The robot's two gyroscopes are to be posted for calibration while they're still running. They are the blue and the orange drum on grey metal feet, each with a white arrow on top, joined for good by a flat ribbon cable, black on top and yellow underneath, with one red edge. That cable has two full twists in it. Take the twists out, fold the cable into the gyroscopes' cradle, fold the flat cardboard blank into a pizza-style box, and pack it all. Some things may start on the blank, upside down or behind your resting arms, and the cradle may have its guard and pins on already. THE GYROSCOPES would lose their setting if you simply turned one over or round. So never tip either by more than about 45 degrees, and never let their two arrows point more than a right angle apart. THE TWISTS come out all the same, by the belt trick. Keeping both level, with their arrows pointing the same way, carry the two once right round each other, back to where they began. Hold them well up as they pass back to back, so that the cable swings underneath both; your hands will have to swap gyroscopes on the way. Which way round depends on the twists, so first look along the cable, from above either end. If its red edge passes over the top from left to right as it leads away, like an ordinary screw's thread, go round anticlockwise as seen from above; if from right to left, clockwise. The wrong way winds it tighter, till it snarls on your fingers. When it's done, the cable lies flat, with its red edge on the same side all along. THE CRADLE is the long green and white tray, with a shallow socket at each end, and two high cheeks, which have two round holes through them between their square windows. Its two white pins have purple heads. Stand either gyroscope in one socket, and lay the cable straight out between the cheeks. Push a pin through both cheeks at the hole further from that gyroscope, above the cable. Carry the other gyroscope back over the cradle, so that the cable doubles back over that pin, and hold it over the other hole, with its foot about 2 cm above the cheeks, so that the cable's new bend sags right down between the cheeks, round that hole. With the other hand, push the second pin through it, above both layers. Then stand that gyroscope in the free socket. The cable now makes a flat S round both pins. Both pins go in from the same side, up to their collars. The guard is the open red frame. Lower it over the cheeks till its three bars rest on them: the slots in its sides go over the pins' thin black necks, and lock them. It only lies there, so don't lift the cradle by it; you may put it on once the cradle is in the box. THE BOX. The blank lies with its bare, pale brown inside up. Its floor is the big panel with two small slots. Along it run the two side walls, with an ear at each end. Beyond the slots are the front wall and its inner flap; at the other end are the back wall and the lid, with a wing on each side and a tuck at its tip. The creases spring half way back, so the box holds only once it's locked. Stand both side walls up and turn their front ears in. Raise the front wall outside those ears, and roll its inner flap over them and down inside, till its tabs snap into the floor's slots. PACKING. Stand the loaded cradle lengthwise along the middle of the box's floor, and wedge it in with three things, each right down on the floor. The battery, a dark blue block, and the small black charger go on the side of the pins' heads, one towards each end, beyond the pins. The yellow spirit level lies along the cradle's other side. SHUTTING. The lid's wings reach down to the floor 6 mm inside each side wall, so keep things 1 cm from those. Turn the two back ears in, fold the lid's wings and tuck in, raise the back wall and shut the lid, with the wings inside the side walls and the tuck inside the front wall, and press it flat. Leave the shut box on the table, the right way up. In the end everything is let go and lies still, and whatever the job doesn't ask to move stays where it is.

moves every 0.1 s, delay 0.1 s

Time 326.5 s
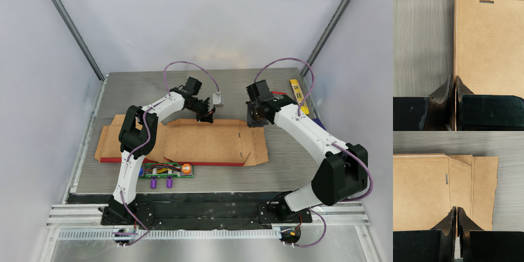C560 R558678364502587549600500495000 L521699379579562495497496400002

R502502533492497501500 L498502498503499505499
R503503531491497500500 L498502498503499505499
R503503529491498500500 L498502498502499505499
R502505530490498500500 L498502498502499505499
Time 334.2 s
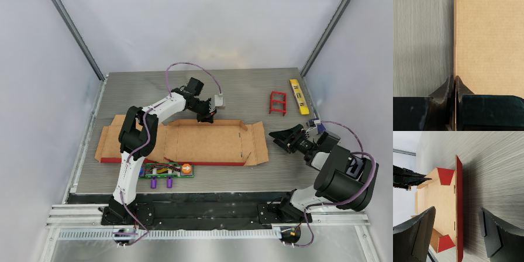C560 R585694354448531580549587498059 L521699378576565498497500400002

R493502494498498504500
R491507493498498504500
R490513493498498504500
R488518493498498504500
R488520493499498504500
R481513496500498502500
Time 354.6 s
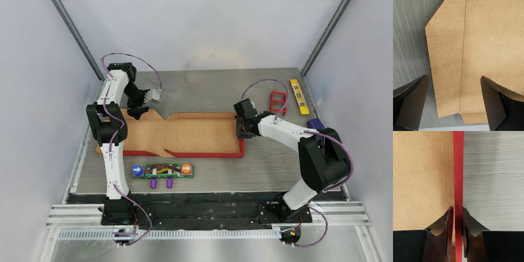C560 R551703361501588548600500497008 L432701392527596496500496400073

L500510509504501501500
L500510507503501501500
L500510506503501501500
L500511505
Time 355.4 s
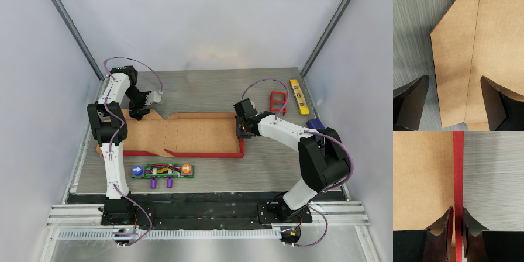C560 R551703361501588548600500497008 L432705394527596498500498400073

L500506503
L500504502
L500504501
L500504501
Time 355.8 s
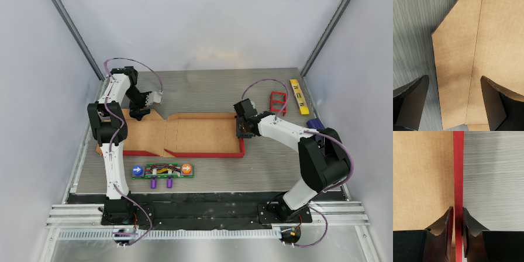C560 R551703361501588548600500497008 L432706394527596499500499400073

L500504501
L500504501
L500504501
L500504501
L499504501
L499504500
L499503500
L500503500
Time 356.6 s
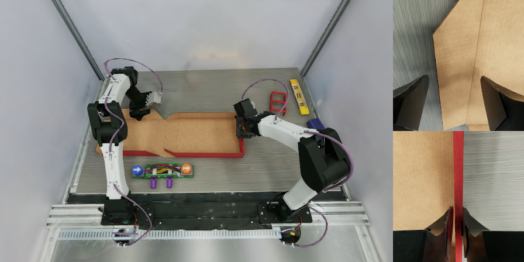C560 R551703361501588548600500497008 L432706394526596499500499400073

hold
hold
hold
hold
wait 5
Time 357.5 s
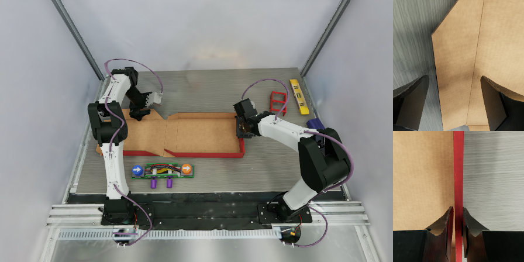C560 R551703361501588548600500497008 L432707394526597499499499400073

L500497495500501500483
L500494490500501500483
L500491488500500500473
L500481491502500500485
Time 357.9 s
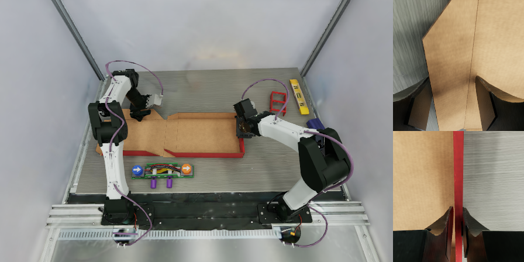C560 R551703361501588548600500498009 L432710392526597496499497400053

L500475491502500500476
L500474489501500500484
L501475488501500499474
L501480486500500499483
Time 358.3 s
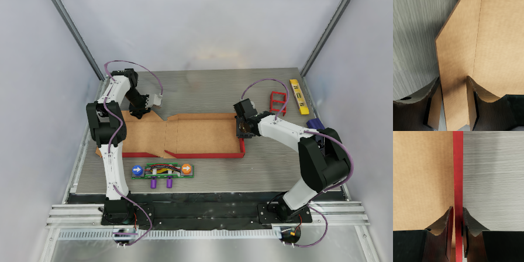C560 R552703361501588548600500498009 L432706392525597499499499400027

L501482485499500499474
L501488486499501499481
L502491490503501499488
L501495497508500499500
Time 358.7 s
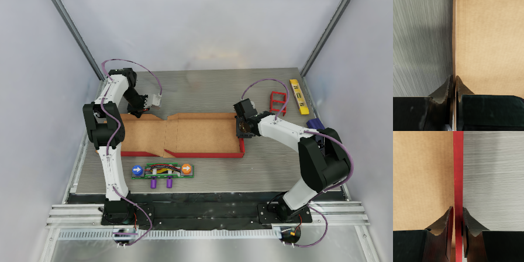C560 R551703361501588548600500498008 L432703387525597496498497400002

L502495498511500499500
L502495499511500499500
L502495500509500499499
L502495500505500499499
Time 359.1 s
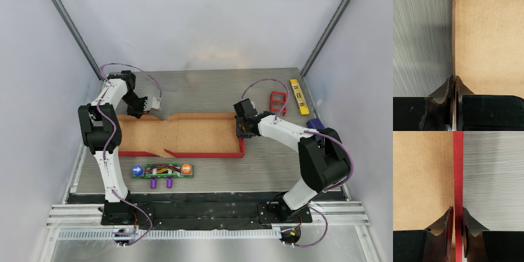C560 R551703361501588548600500498008 L432703387525597506498506400002

L502495501503500499499
L502495500
L502495499
L502495499
L502495499
L502495499
L502495499
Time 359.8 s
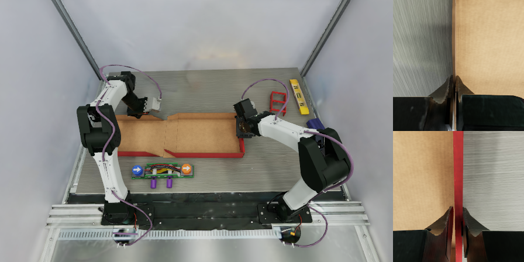C560 R551703361501588548600500498008 L432703386525597507498507400002

L502495499
L501495499
L501495500
L501495500
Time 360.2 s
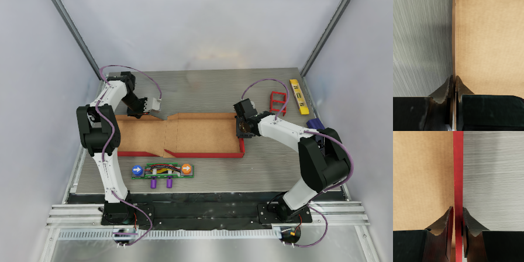C560 R551703361501588548600500498008 L432703386525597507498508400002

L502495501
L502495501
L502495501
L501495501
L501495501
L501495501
L502495501
L502495501
L501495501
L501495501
L501495501
L502496501
L501496501
L501496501
L501496501
L502496501
R500500500500500500528 L502496501501500499529
R500500500500500500528 L501496501501500499529
R500500500500499500524 L501497501501500499524
hold
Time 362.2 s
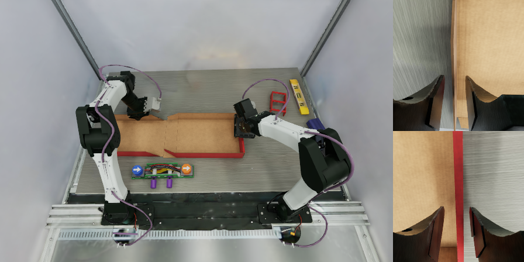C560 R551702361501587549600502495035 L432701387526596508498509400030

R501501499500497498500
R501501499500497498500
R501502499500497498500
R502478500500497498500 L499487500497500501500
R502455500499497498500 L499473500495500501500
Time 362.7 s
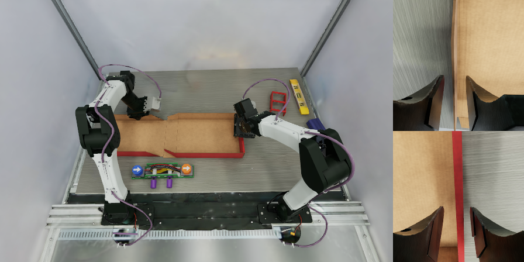C560 R551702361501587549600502494035 L433701386526596508498509400030

R511442505499497498500 L497461497494499500500
R520442509499496498500 L495462492492499500500
R535470507496495496507 L491483471489499498514
R544496506492494495507 L487498457488499497514
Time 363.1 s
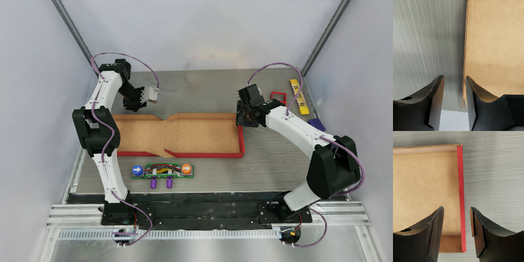C560 R554681367500583556599505491037 L432685388527596510498511401034

R544510507490492495506 L483504449489499496510
R528510505492490496500 L486498461494500497500
R525509511493489497506 L488490468498501496513
R525511514494488498505 L490491468499501495513
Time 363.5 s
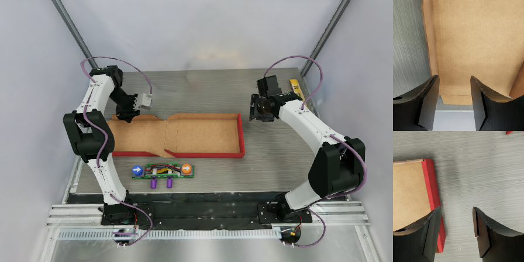C560 R567680370504585553599502489044 L427685375529596503501503400047

R532512518494488498500 L488497459497501494509
R528512515494490499500 L489499466497500495500
R527510516495489499505 L489497467498501496512
R525509518495488499505 L490497466498501495512
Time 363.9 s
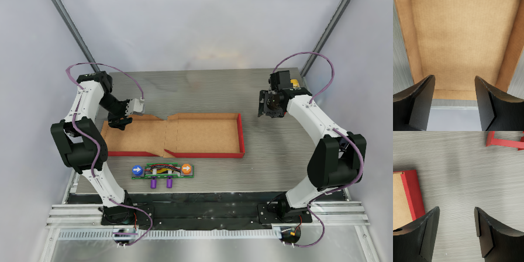C560 R578681376505585552599501489048 L423683364533594503502502400059

R531510521495488499500 L488498459497501494509
R527512516495490499500 L489498466497501495500
R527513514495489500506 L490497466497502495513
R526513515495489500506 L492498464496502494512
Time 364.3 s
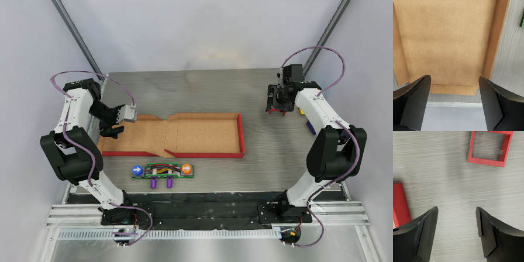C560 R588680382505585552600500490053 L418681354536593504503503400071

R532511520496489500500 L491498456495502493509
R527512516496490500500 L492498463496501494500
R527513515495489500505 L497500476496502496500
R525513515494488501505 L504502488496503496500
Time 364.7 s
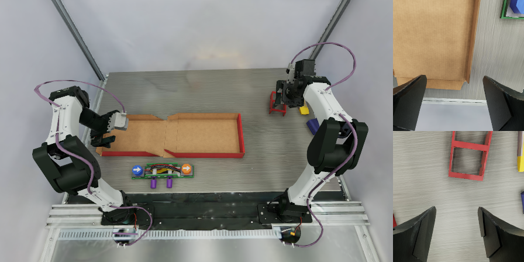C560 R599680387505585552600500491059 L414679344539592504504503400080

R531512520495489501500 L505506493495503497500
R526514514495490501500 L505506494495502497500
R526516512494490501506 L504506495495501497500
R525515513494489502506 L504506494495501497500
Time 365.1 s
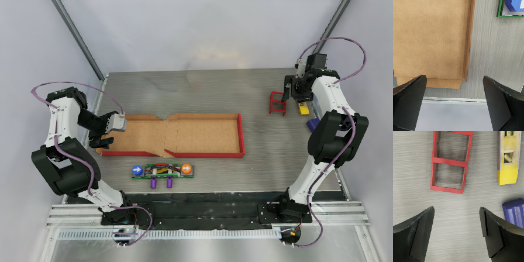C560 R609680393505585552600499491064 L414678344540592504502503400080

R531514520495489502500 L504506494495501497500
R526516513495490502500 L504506494495501497500
R526518511495490502505 L504506495495500497500
R524519511494489503505 L504506495495500497500
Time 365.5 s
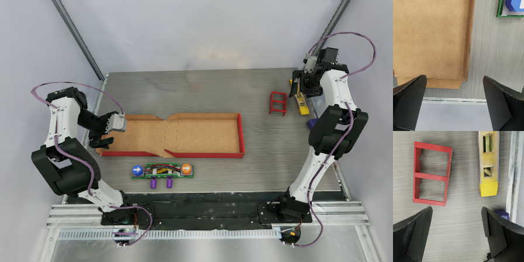C560 R620679400505585552600499492069 L415678344540591504502503400080

R526516517495489503500 L503506495495500498500
R524519512495490503500 L503507496495500498500
R518526504494491503500 L502506496495500498500
R510530500493490503500 L502507496496500498500
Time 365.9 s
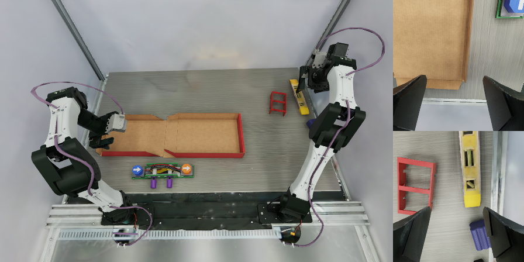C560 R630679406505585552600498493072 L415678344541591503502503400080

R507529503495490503500 L503507496496500498500
R506527505496490503500 L502507496496500498500
R505526503496491503500 L502506497496500498500
R505524502496492503500 L502505498496500498500
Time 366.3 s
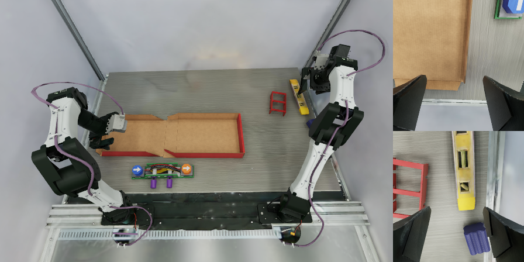C560 R633682407504586551600498495072 L415679343541591503502502400080

R504523502496492503500 L502505498496500498500
R504523502497492503500 L502505498496500498500
R504524502497492503500 L502505498496500498500
R502524500496492503500 L501505498496500498500
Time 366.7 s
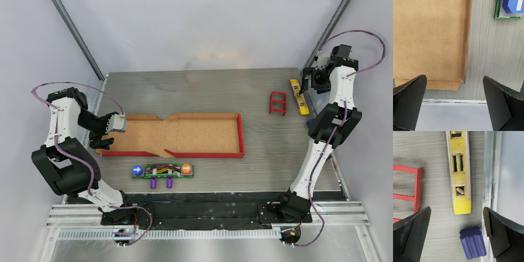C560 R635684409504586551600498495072 L415679343541591502502502400080

R501521500497492503500 L501505498497500499500
R498520499497492503500 L501504499
R497519498496492503500 L500502500
R497519498496492503500 L500502500
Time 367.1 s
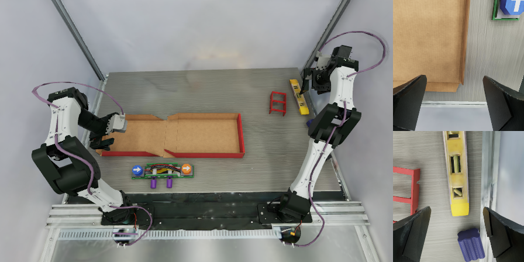C560 R636685409504586551600498495072 L415679343542591501502500400080

R497519498497492503500 L500502500
R497520498497492503500 L500502500
R497520497496492503500 L500502500
R497519498497492503500 L500502500
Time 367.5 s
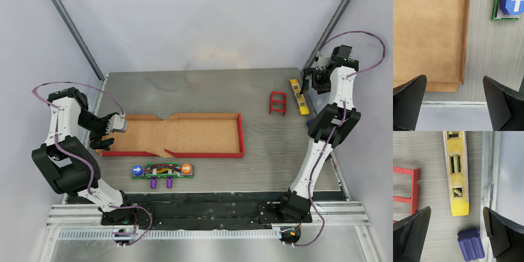C560 R636685409504586551600498495072 L415679343542591501502500400080

R497519498497492503500 L500502500
R497519498497492503500 L500502500
R497519498497492503500
R497519498497492503500
R498518498497493503500
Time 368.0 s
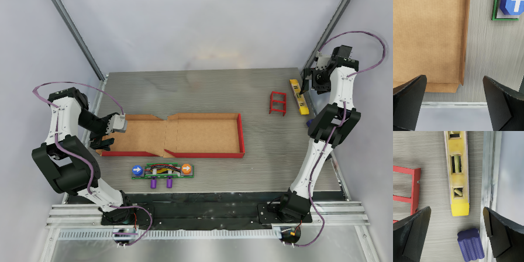C560 R636685409502586551600499497072 L415680343542591500502499400080

R498516498497495502500
R498509498498497501500
R498502499
R498499499
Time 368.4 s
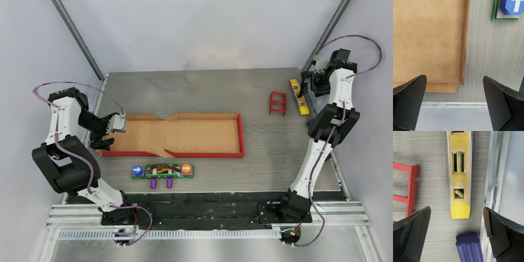C560 R636689409499587549600501501072 L415680343542591500502499400080

R498500499
R498499499
R498499499
R499498500
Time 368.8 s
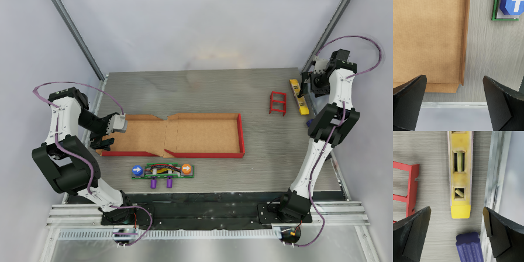C560 R636690409499588548600501501072 L415680343542591500502499400080

R499498500
R499497500
R499497500
R499497500
R501509509
R504520516
R506527521
R503532516
R499528507
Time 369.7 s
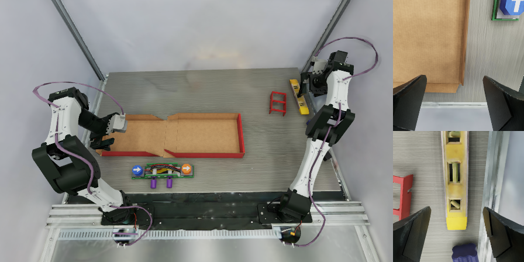C560 R638699413499588548600501501072 L415680343542591500502499400080

R497518503
R498508507
R499500509504499498500
R500496510505499498500
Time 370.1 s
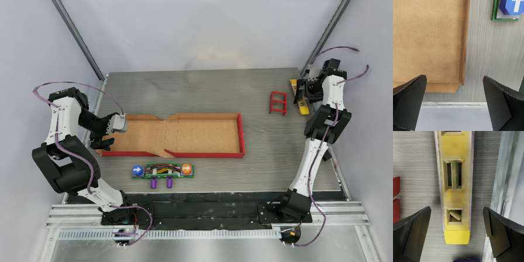C560 R638706413497589545600503501072 L415680343542591500502499400080

R499498508504499498500
R498499507504499499500
R498497507504499498500
R498496507504499498500
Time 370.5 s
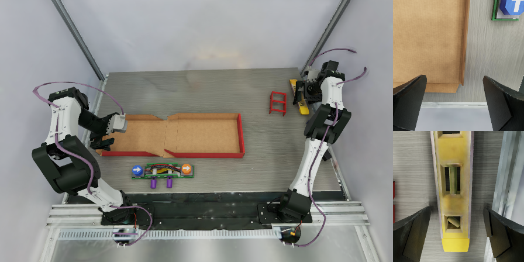C560 R638709413498589546600502501072 L415680343542591500502499400080

R497498505503499499500
R497497504
R496498503
R496498502
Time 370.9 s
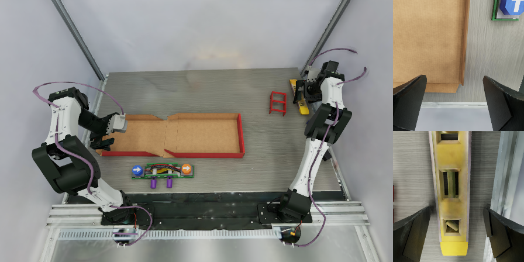C560 R639709414498588547600501501072 L415680343542591500502499400080

R496497502
R496497501
R496497501
R496497501
R496497501
R496498501
R496497501501499500460
R496498501501499500460
R495497500500499500460
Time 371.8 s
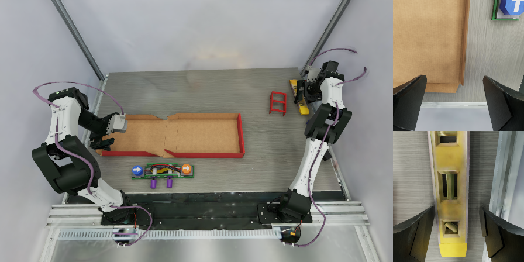C560 R639709415499587549600500501043 L415680343542591500502499400080

R494497498499499501460
R494497498499499501460
R494497498499499501460
R494497498
